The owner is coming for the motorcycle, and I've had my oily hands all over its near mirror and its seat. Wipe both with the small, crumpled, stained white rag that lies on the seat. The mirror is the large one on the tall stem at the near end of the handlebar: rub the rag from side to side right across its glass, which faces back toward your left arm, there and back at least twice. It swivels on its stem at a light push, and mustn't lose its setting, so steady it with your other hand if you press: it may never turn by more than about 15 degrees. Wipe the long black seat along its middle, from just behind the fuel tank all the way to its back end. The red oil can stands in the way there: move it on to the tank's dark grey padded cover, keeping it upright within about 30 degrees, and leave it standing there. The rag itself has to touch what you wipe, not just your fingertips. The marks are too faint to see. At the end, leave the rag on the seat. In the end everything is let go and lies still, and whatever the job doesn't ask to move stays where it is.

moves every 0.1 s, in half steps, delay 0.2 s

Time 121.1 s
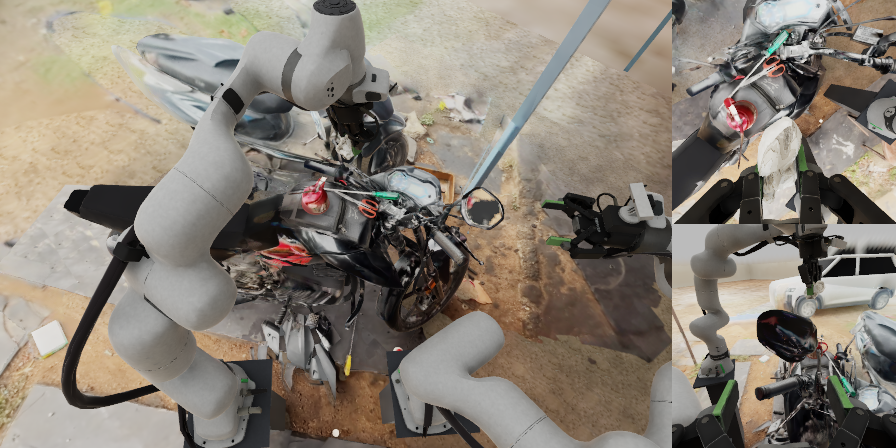C558 R609663355402505519519501598090e618677240 L505660406511599506566497425032e431632311

L429524535502472506490
L425522534503472503490
L422522533503470503490
L415526535503466503490
L429522528503472503490
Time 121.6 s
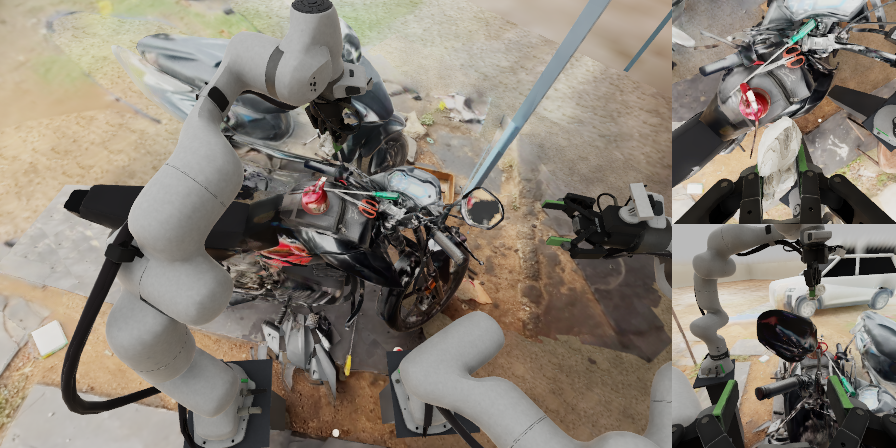C558 R609663355402505519519501598090e617677240 L493664412509600505575497434032e428631311

L428524531505472503490
L426526532505470503490
L417528535503468503490
L429524528503472503490
L428524531503472503490
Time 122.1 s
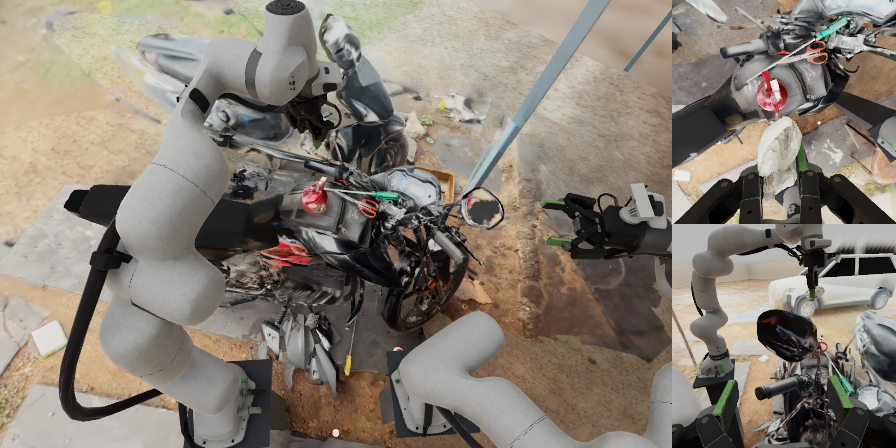C558 R609663355402505519519501598090e617677240 L479668418507600505584497446032e425630310

L427526533503470503490
L417530536503468503490
L434524529503472503490
L432528530504472505490
L429532528504470505490
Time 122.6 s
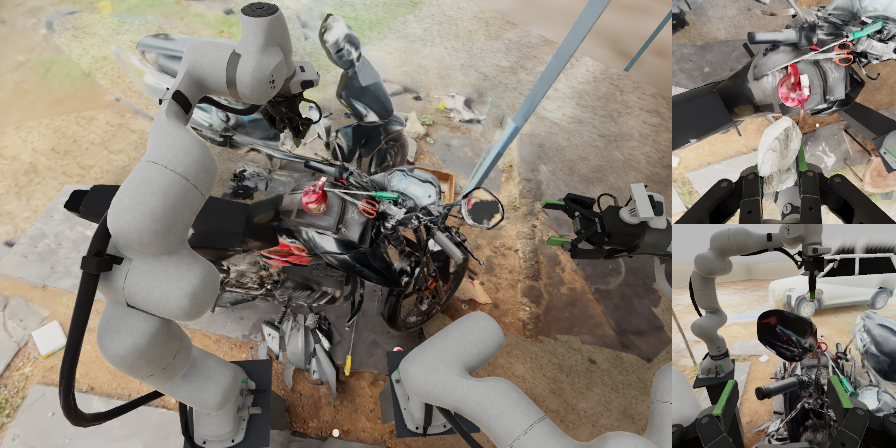C558 R609663355402505519519501598090e617677240 L465673423505600504591497459032e422630310

L422538531504466505490
L414548533504464505490
L411552532504464505490
L417554528504464505490
L422558525504464507490
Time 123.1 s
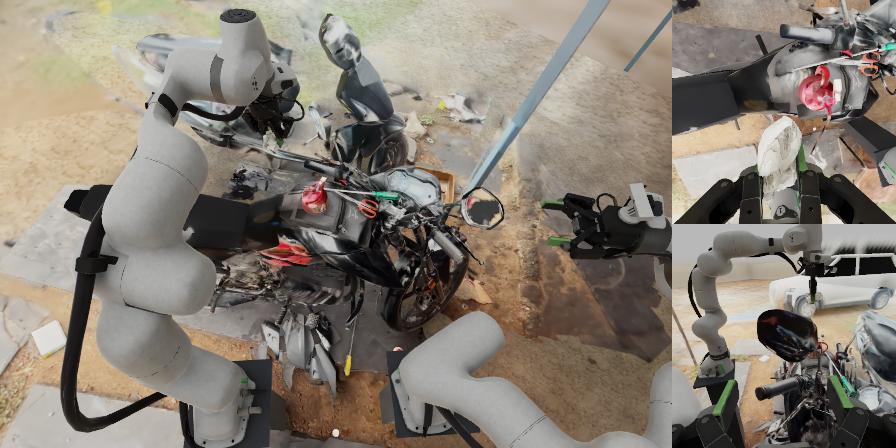C558 R609663355402505519519501598090e617677240 L452679428504600503597497474032e420630310

L425562521506464506490
L428562518507464508490
L429566516509464510490
L430570511511464509490
L434568510511464509490
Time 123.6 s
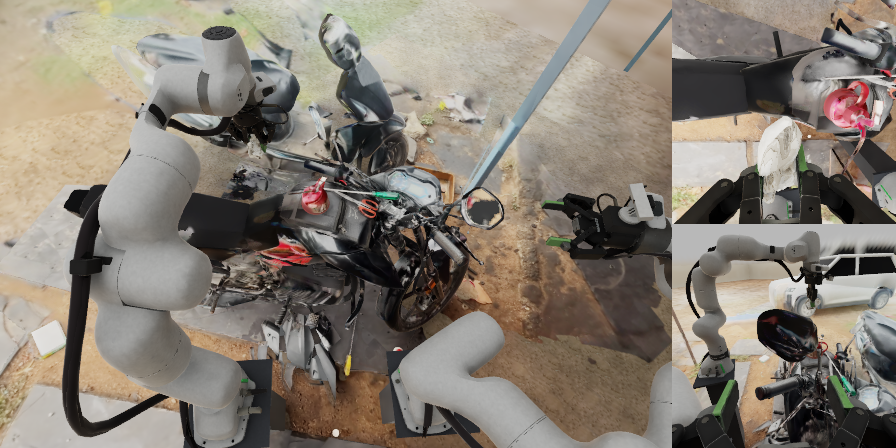C558 R609663355402505519519501598090e617677240 L439691432503600504600498494032e418630311

L437574505511464509490
L438576503511464509490
L440578502513464508490
L445582498513464508490
L449584497513466508490
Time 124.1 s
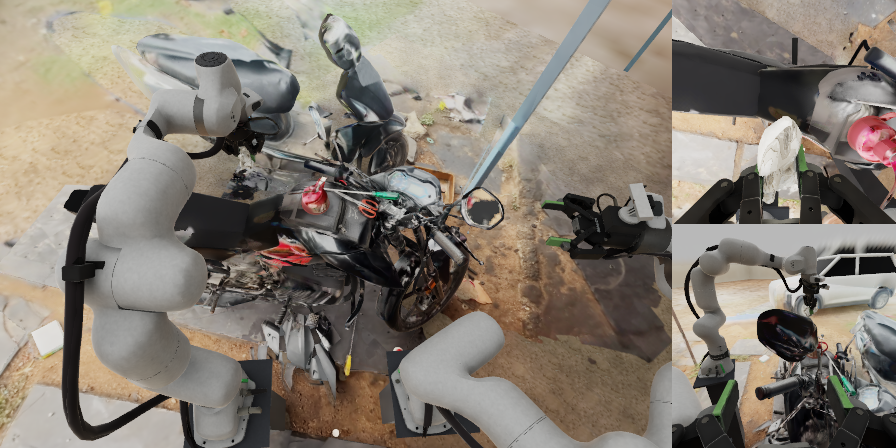C558 R609663355402506519519501598090e617677240 L428706434499600508599500514032e416629309

L452584494511466509490
L463560495511474509490
L463560497511474509490
L462562499511472509490
L458574499511470509490
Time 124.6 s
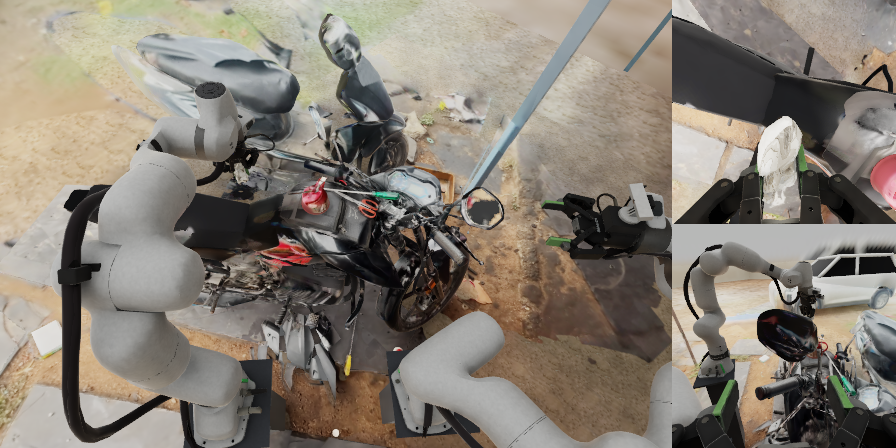C558 R609663355402506519519501598090e617677240 L421721433495599511595501531032e415629309

L465560501511476507490
L465566503511476507490
L463572508511474507490
L459584509511470509490
L466570511509476508490
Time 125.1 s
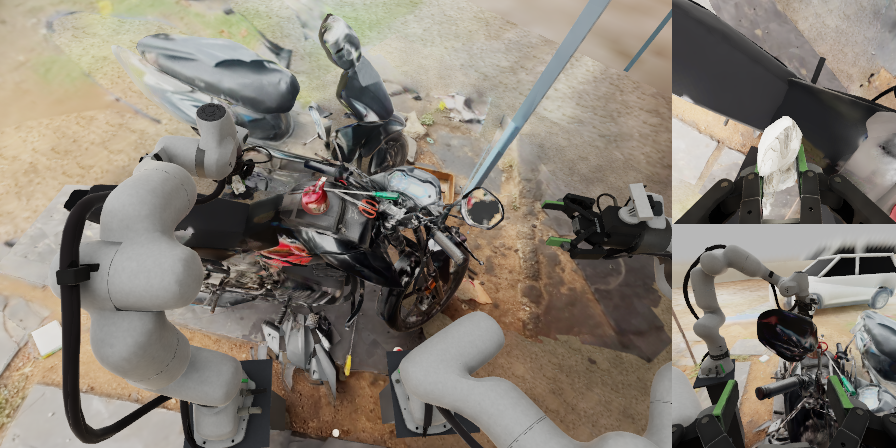C558 R609663355402506519519501598090e617677240 L415733431492599514589501546032e415629310

L468574510509474508490
L466576513511474507490
L462584512511470507490
L468568512511478507490
L470574511508480506490
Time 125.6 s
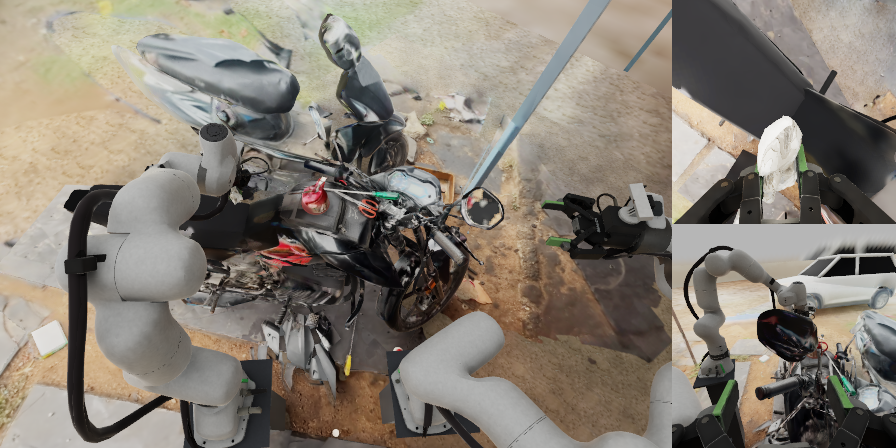C558 R609663355402506519519501598090e617677240 L409747431487598516580501560032e415631314

L475578514508480506490
L474582512508480506490
L481586514508484506490
L488582514508490504490
L494572514506496505490
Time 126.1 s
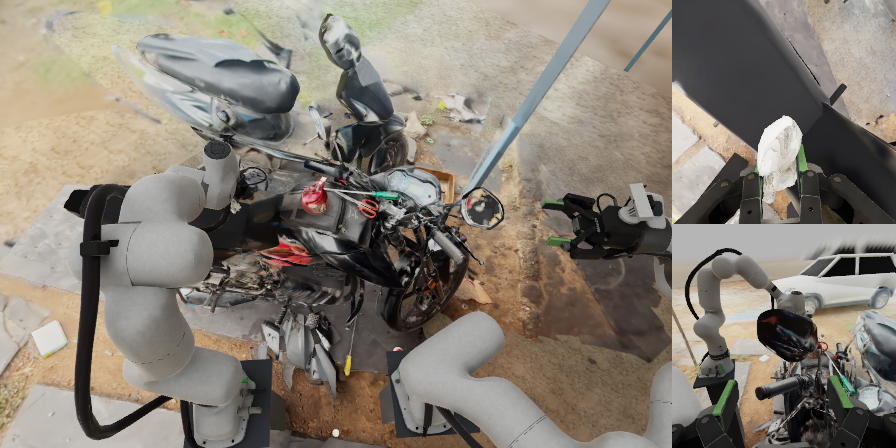C558 R609663355402506519519501598090e617677240 L404761430484597516572501569032e416634321

L498560513505498503490
L500540513
L500530515
L500526515
L500524515
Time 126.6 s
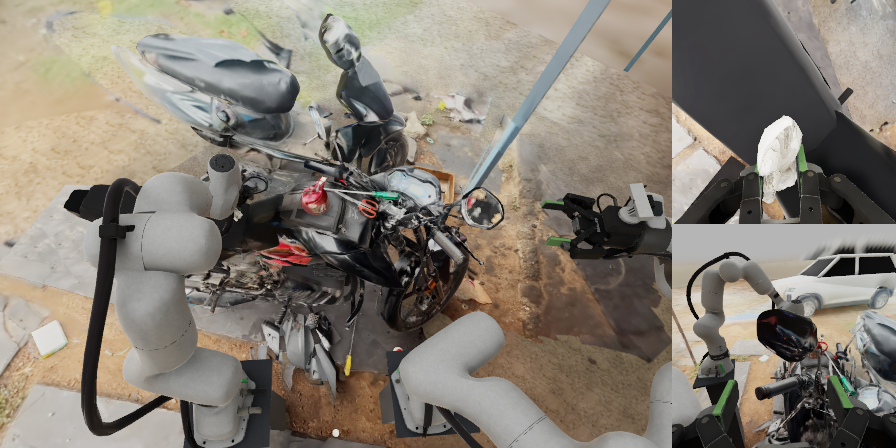C558 R609663355402506519519501598090e617677240 L404771430483597516571501570032e417637327

L500524513
L500526513
L500526513
L500528513
L500524513
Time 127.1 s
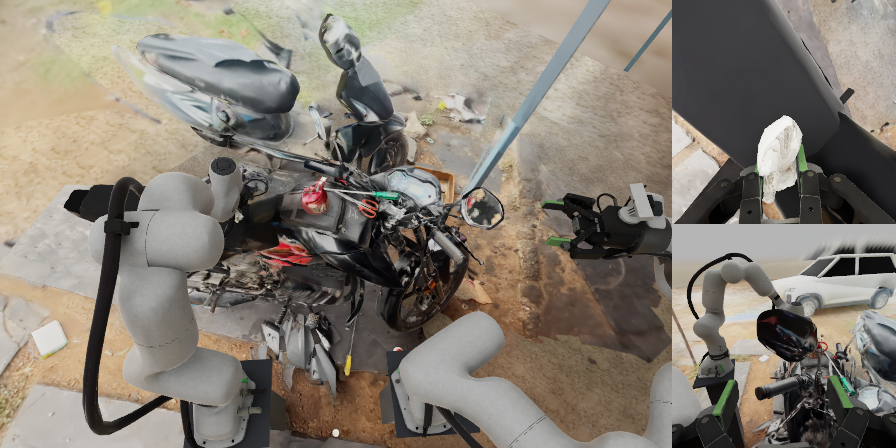C558 R609663355402506519519501598090e617677240 L403774430483597516571501570032e417639329

L500518513
L499518511
L499518511
L499518511
L499518511
L499516509
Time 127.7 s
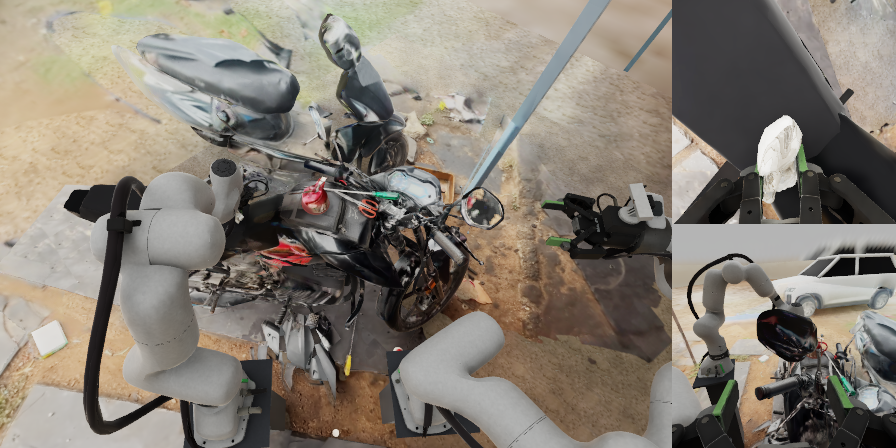C558 R609663355402506519519501598090e617677240 L404775431483597517571500570032e417639330

L500514508
L500514506
L502514506
L501514504
L501514504
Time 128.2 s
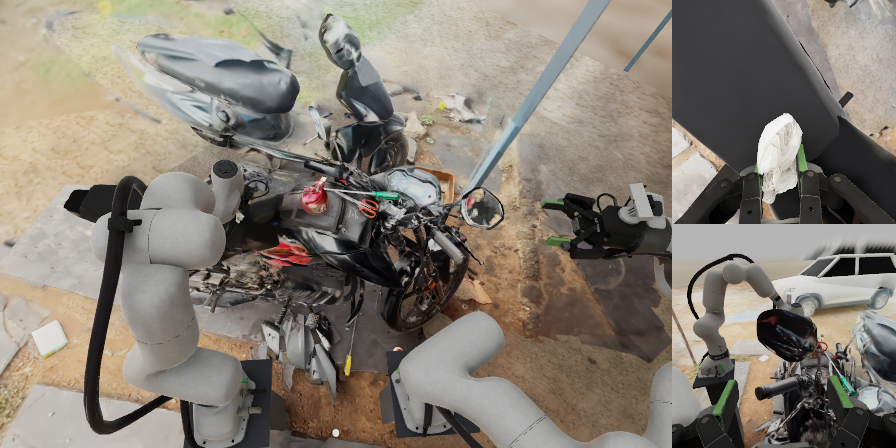C558 R609663355402506519519501598090e617677240 L403776431482597518571500571032e417640331

L501514504
L501514504
L501514504
L501514504
L501514504
L501514504
L475508508504500505490
L451504511509500510490
L423502514515500514490
L403502512516498518490
L409504505514498517490
L413502504514498517490
L411500505514498519490
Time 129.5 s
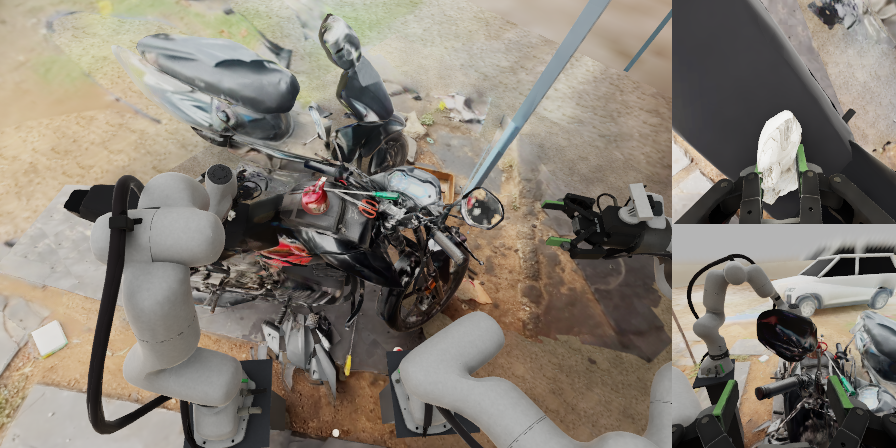C558 R609663355402506519519501598090e617677240 L391775434474593527571499570032e417641332

L417502503514498517490
L413502502514498517490
L409500503514498519490
L415502502512498517490
L409500503512498519490
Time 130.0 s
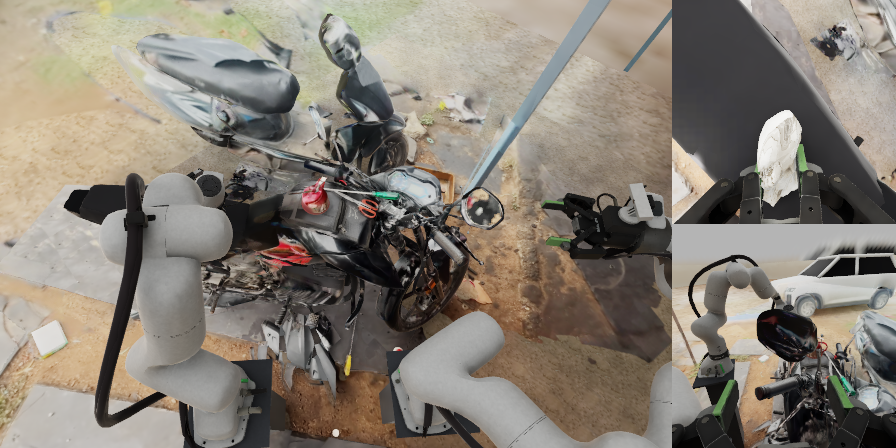C558 R609663355402506519519501598090e617677240 L376774436466586537571498570032e420644335

L406500507510498520490
L410500507510498518490
L404500509504498513490
L397500511501496510490
L401498510499496509490
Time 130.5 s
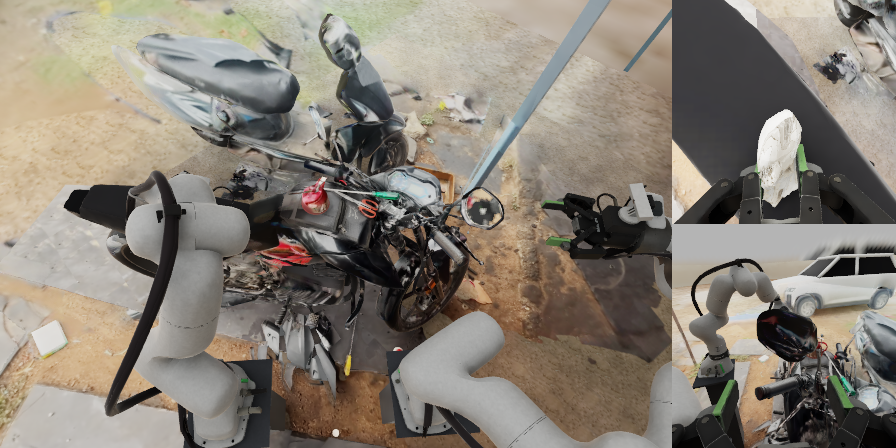C558 R609663355402506519519501598090e617677240 L362772437460580545572497569032e425649341

L390498509498498507490
L390498509495500506490
L401500510495502504490
L398500509495502504490
L393498506495500504490
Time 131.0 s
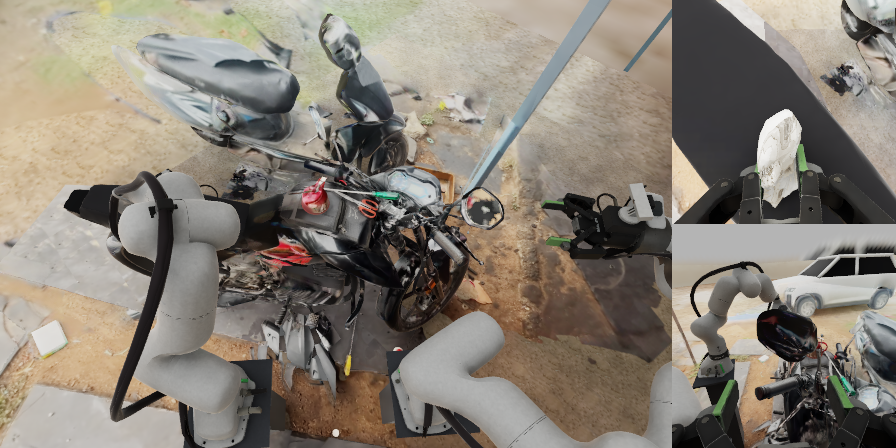C558 R609663355402506519519501598090e617677240 L346771440458579545571497571032e417652344

L400500502493500504490
L393498500493500504490
L390498497492500507490
L396498495490498507490
L391500494490498507490
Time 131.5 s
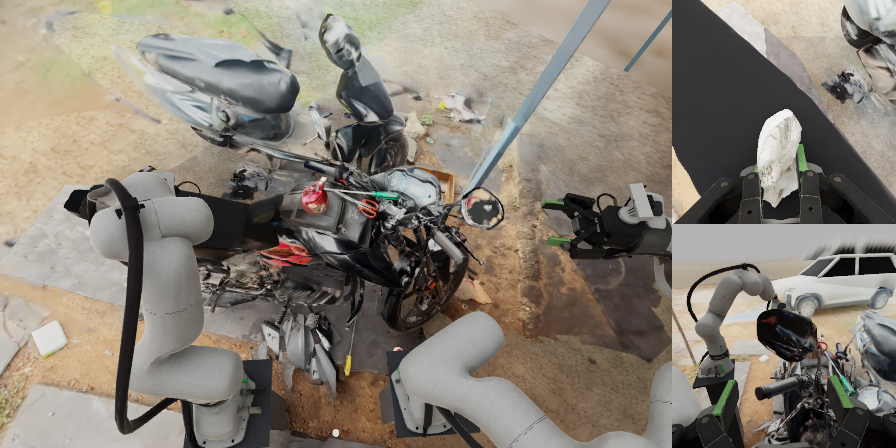C558 R609663355402506519519501598090e617677240 L332770443459578548572495570032e402653345

L391500499489498505490
L399500498489498505490
L393500500491498505490
L387500500491498505490
L399502504493500504490
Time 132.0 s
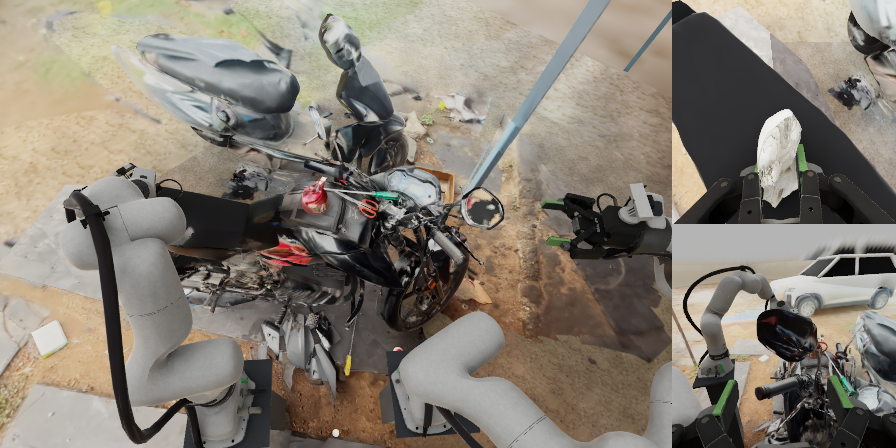C558 R609663355402506519519501598090e617677240 L316769444458578546571496570032e388655342

L399500511493500504490
L395500514493500504490
L406502515494498502490
L402502516
L398500517
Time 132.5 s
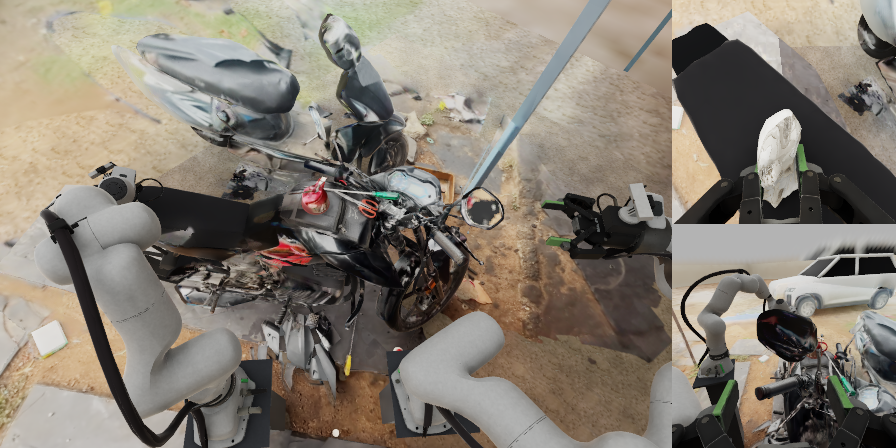C558 R609663355402505519519501598090e617677240 L299768444457578545571498570032e375659338

L407502517
L400500517
L397500518
L407500517
L403500518
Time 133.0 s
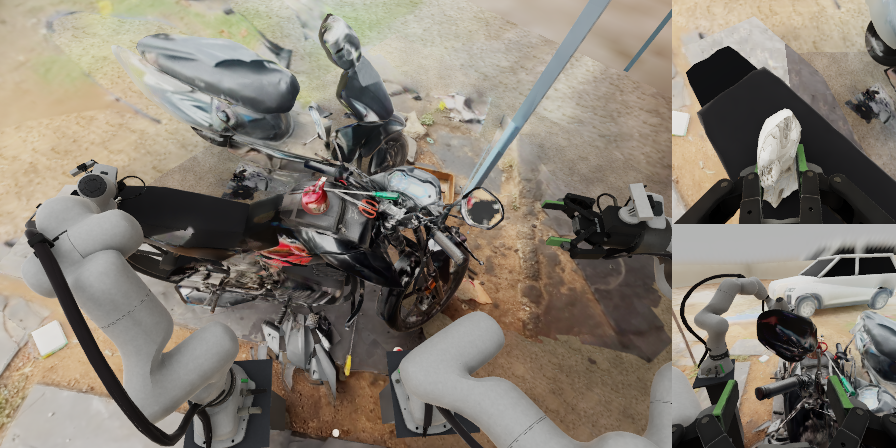C558 R609663355402505519519501598090e617677240 L283767446457578545570498571032e365665335

L407498519
L412498519
L434500517
L444500515
L454500514
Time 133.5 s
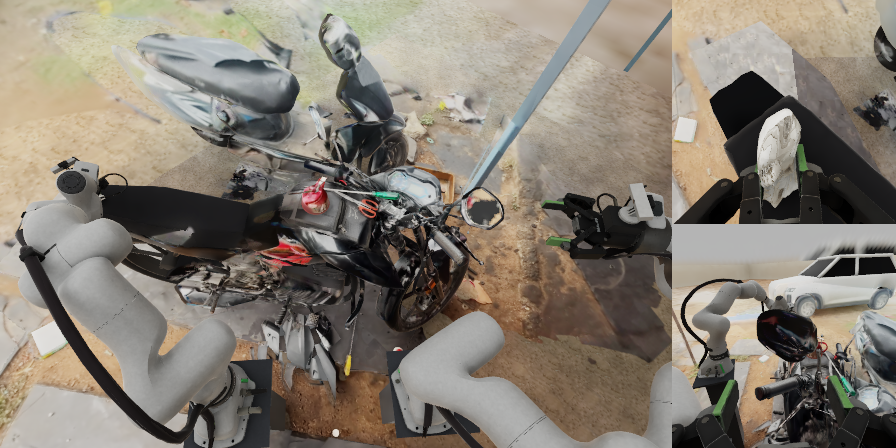C558 R609663355402505519519501598090e617677240 L268766447456578544570499571032e357673334

L457500511
L459500511
L464500507
L469500508
L473500506
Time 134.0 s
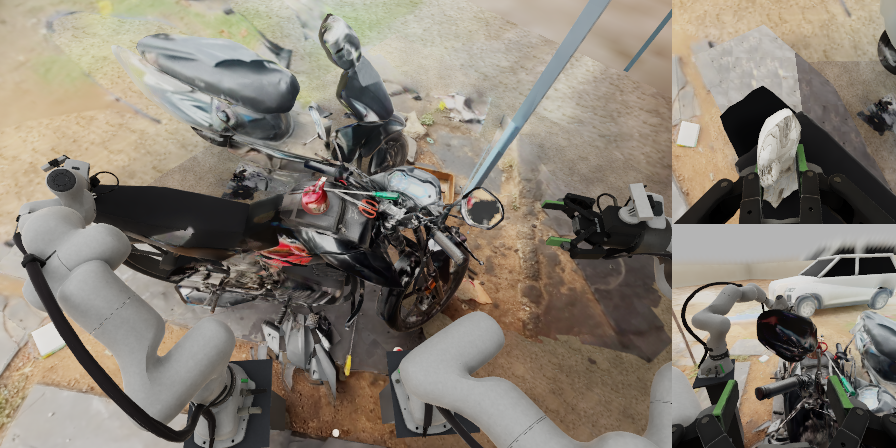C558 R609663355402505519519501598090e617677240 L261765449455578544570499572032e354679334

L475500506497504497490
L475498508497504497490
L481498506497504497490
L487498506497504497490
L493500504497504497490
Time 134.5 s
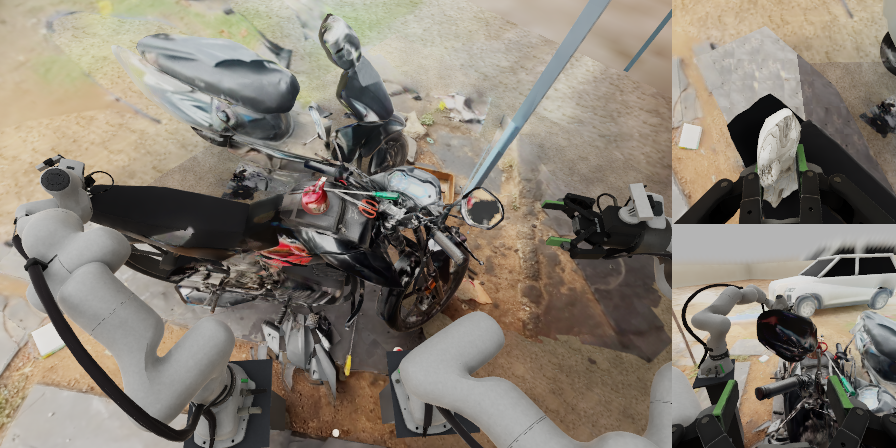C558 R609663355402505519519501598090e617677240 L257765449455578544570500572032e353683334

L497498505497504497490
L499498504497504497490
L499498504497504497490
hold
hold
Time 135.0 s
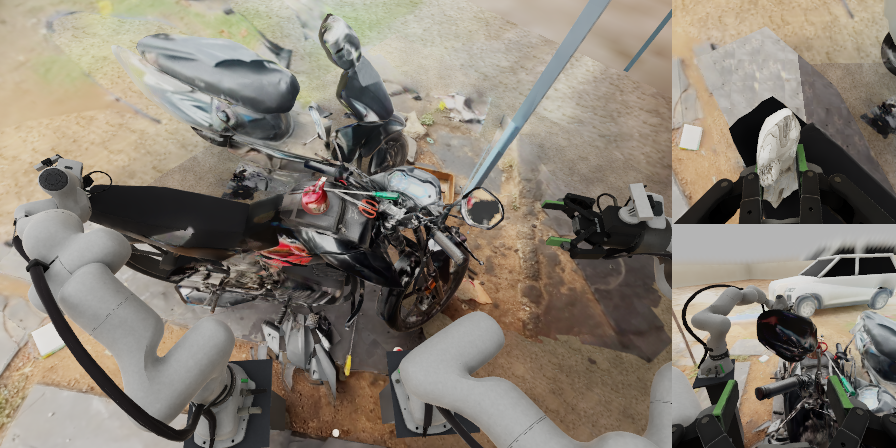C558 R609663355402505519519501598090e617677240 L256766449456578544570500572032e352684334

hold
hold
hold
hold
hold
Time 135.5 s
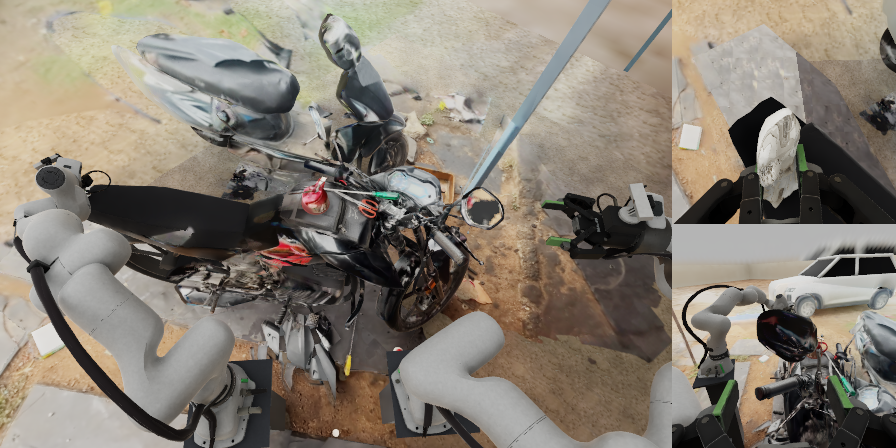C558 R609663355402505519519501598090e617677240 L256765450457579544571500571032e352685334

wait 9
L525506499
L546510498
L575514493
L603520487
L610522482495498497490
L619522473494496495490
L626524467492496496490
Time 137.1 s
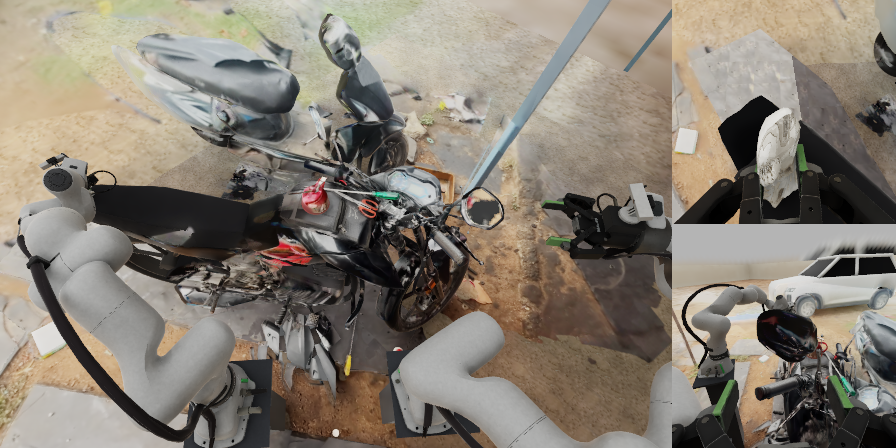C558 R609663355402505519519501598090e617677240 L263765452456577547572499570032e355680335

L614524462494496495490
L617524457492496496490
L618524457494496495490
L610524455494496495490
L616524455494498494490
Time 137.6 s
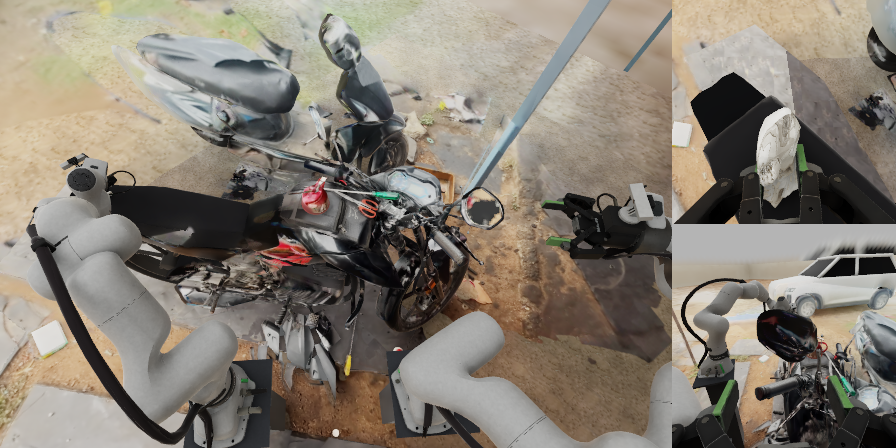C558 R609663355402505519519501598090e617677240 L279766451456577546572500570032e364670338

L620526454491498492490
L612524455491498492490
L616526455491496490490
L620526454491496490490
L612526455491496490490
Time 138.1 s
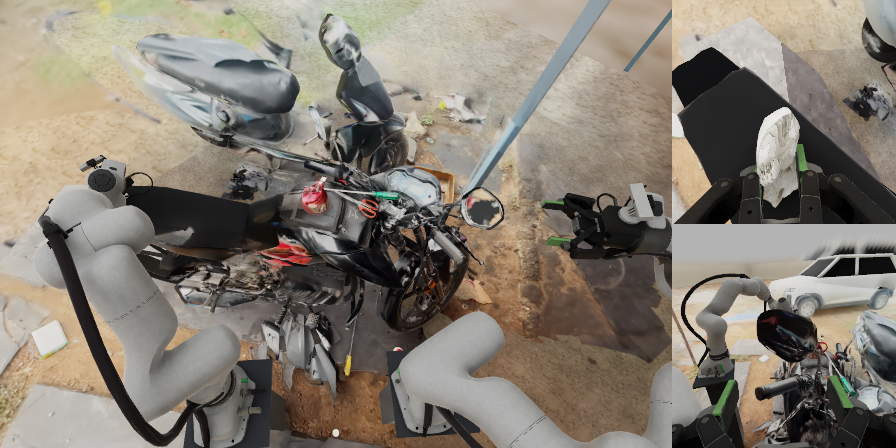C558 R609663355402505519519501598090e617677240 L295767450457579544572500569032e373662340

L615526453491496490490
L619526452491496490490
L611526453491496490490
L617528453491496490490
L619528452489496491490
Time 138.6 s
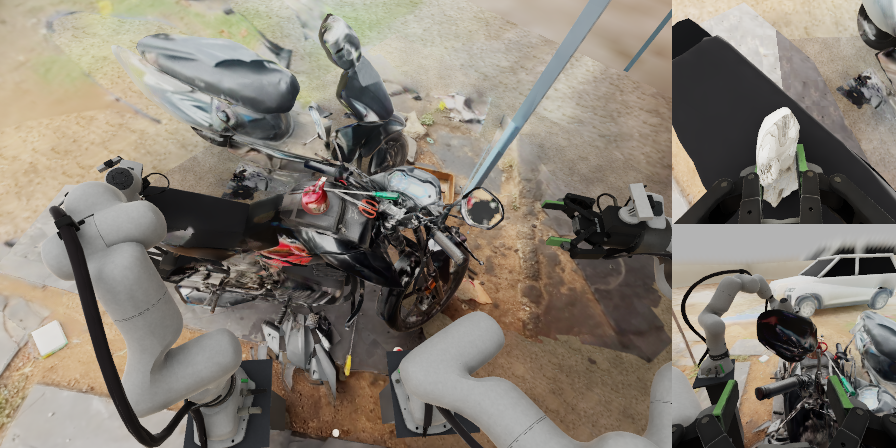C558 R609663355402505519519501598090e617677240 L311768448460581542572500570032e381656340

L610526451489496491490
L614528450489496491490
L618528448489496491490
L607526448489496491490
L612528448486496490490
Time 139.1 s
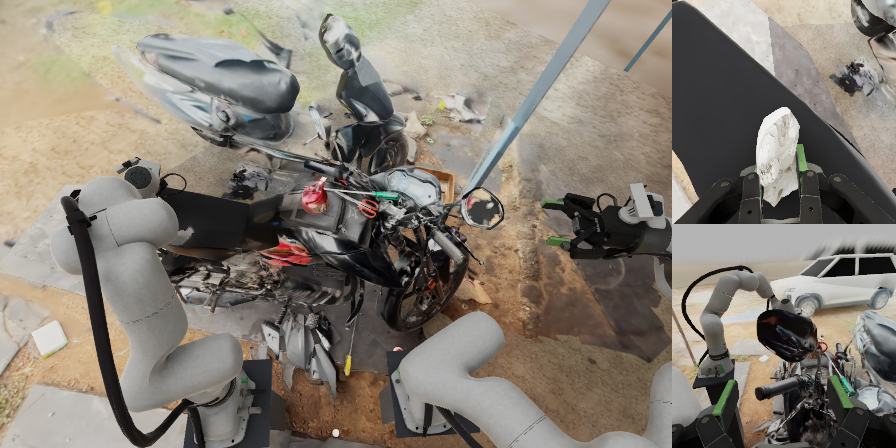C558 R609663355402505519519501598090e617677240 L327770447463584540572499569032e389652340

L615528447484494488490
L607528448484494488490
L614528448483494485490
L620528448484494484490
L612528450484494484490
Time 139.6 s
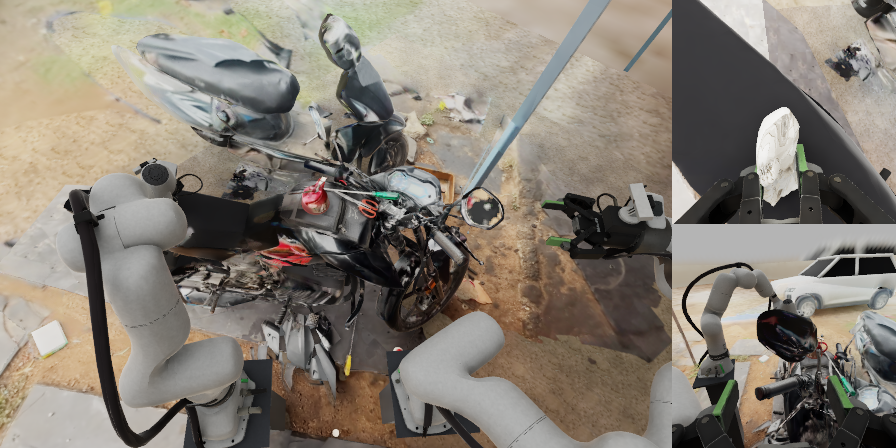C558 R609663355402505519519501598090e617677240 L342771444467588535573500569032e395648338

L614528450484494484490
L618528448484494484490
L608528451485496486490
L612528450483496486490
L608528449483496486490
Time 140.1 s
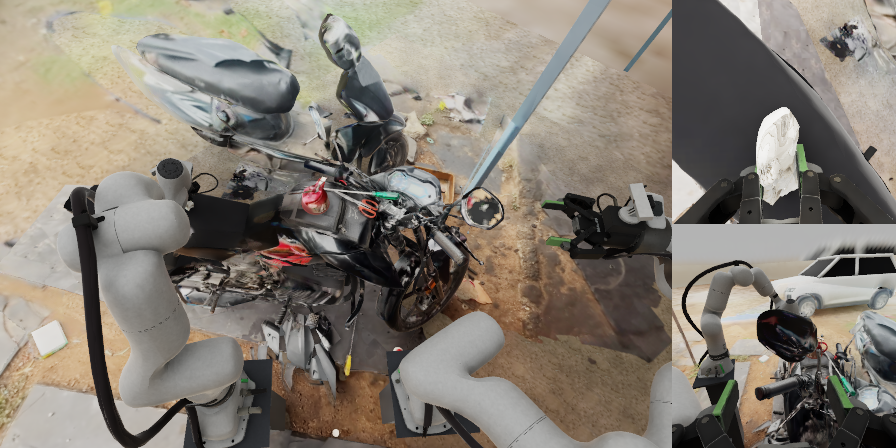C558 R609663355402505519519501598090e617677240 L358772443473592529572499569032e398645336

L600528446483496486490
L574524449486496490490
L567522452487496492490
L559522454489496493490
L560520456489496493490
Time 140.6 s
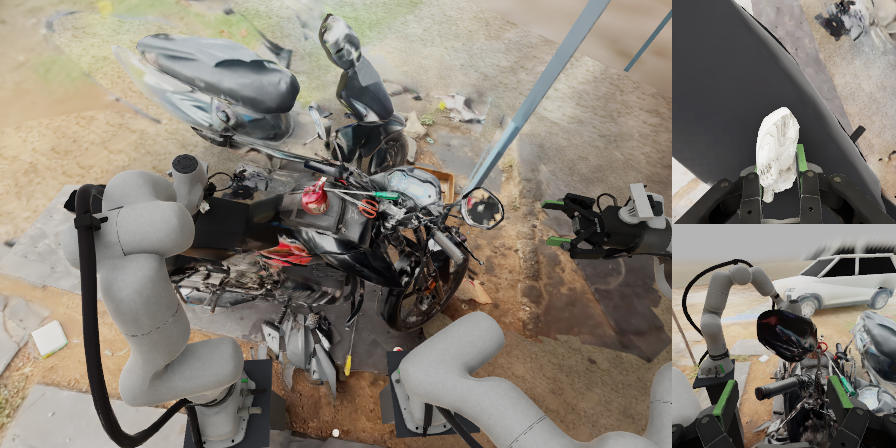C558 R609663355402505519519501598090e617677240 L372774441478595524572499570032e401644334

L558520457489498493490
L554520458489498493490
L550520459492498494490
L546520460492498494490
L544520461492496494490
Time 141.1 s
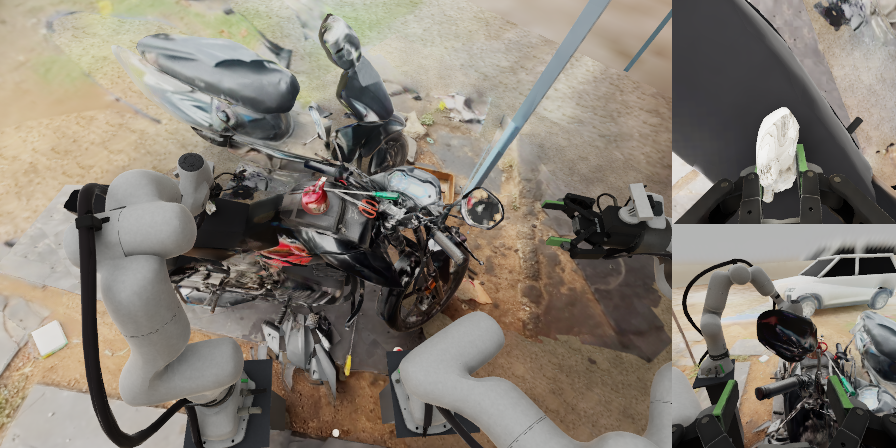C558 R609663355402505519519501598090e617677240 L378774440481596521572499570032e402643334

L546520460492496494490
L541518462492498494490
L536518461492498496490
L530518463492498496490
L527518464492498496490
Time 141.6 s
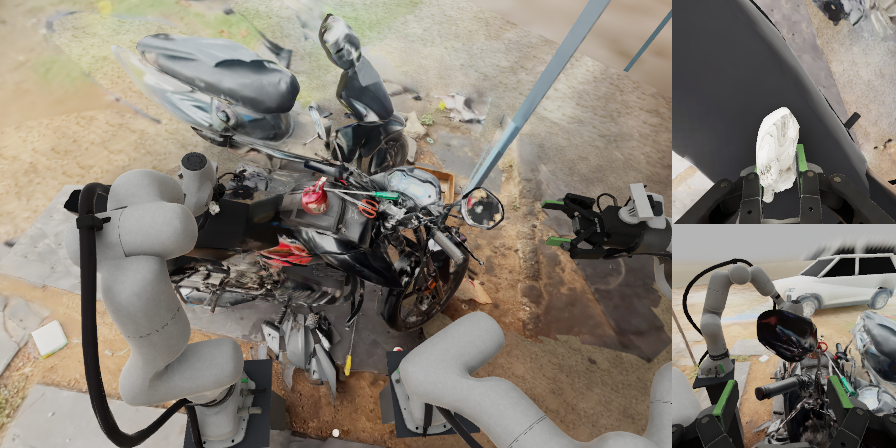C558 R609663355402505519519501598090e617677240 L381774439482596520572499570032e402643334

L525516465493498498490
L525516465493498498490
L525516465493498498490
L525516465493498498490
L523516466493498498490
L523516466493498498490
L523516466495496497490
L523516466495496497490
L523516466495496497490
L523516466495496497490
L523516466495496497490
L523516466495496497490
L500500500500500500490
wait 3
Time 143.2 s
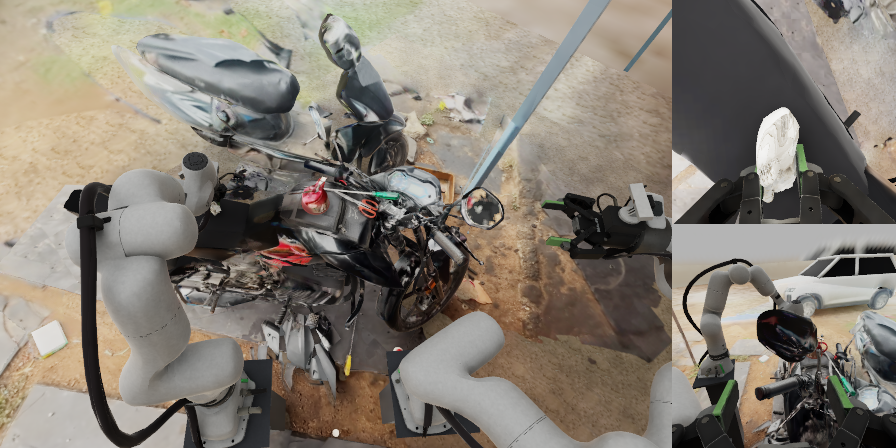C558 R609663355402505519519501598090e617677240 L381774439482596520572499569032e402643334

hold
hold
L500500500500498500540
L500500500500498500540
L500500500500500500540
L499500498500500500540
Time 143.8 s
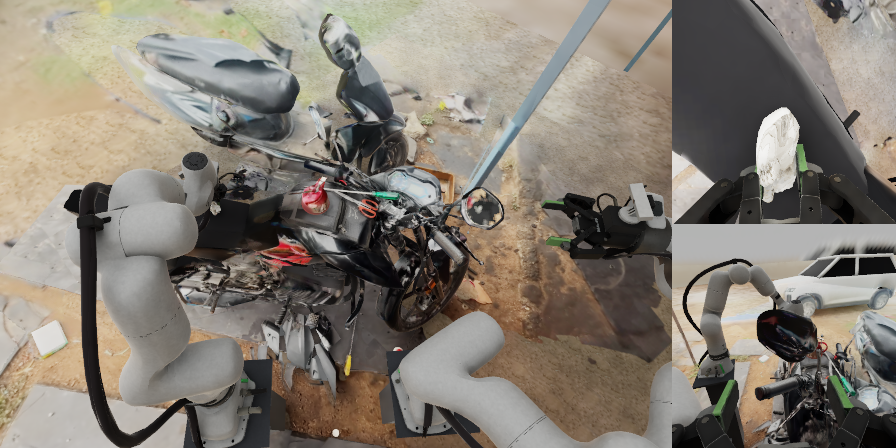C558 R609663355402505519519501598090e617677240 L382775439482596520572499569041e403643334

L496496501501500502527
L494492502501500502514
L494492502
L496492501
L496492501
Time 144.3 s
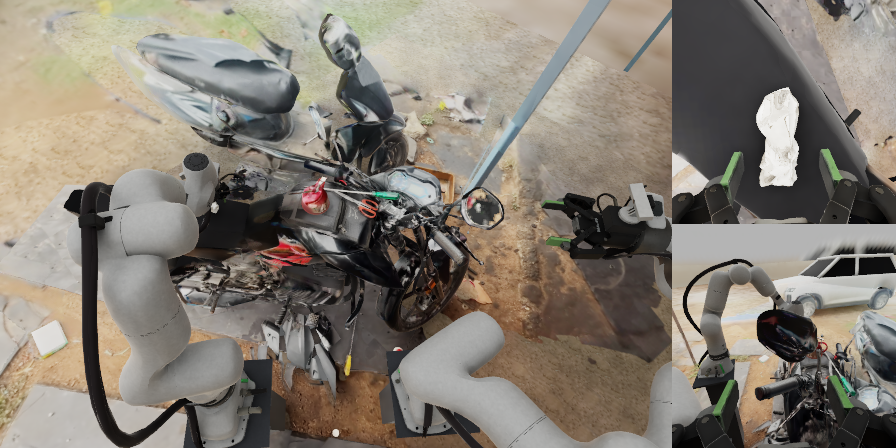C558 R609663355402505519519501598090e617677240 L382776439482597519572499569080e403643335

L498494501
L500494500
L499496498
L499496498
L499496496
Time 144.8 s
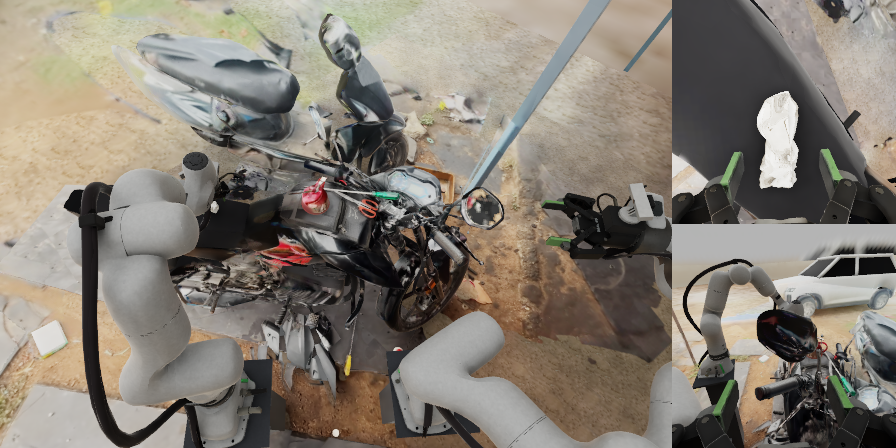C558 R609663355402505519519501598090e617677240 L382775439482596520572499570080e403642333

L499466496
L499436496
L501406496
L503388495
L508380493
L510380493
L508418493
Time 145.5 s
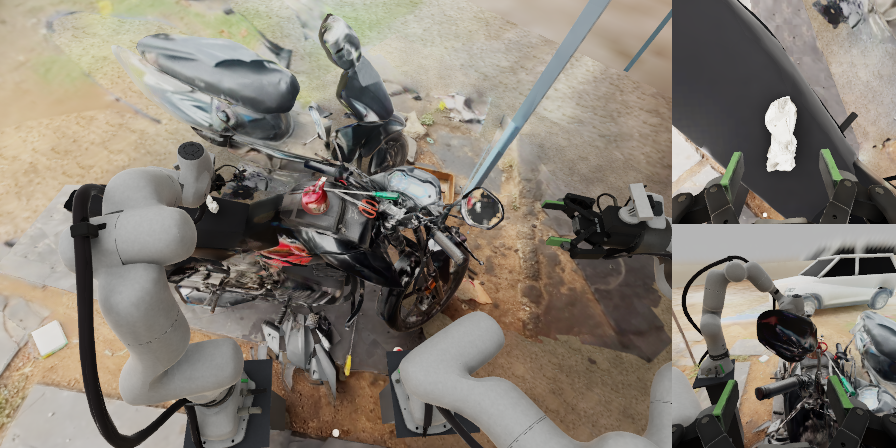C558 R609663355402505519519501598090e617677240 L380760440481596520572500570080e404638328

L507456496
L506490498
L506510498
L506516500
L506516500
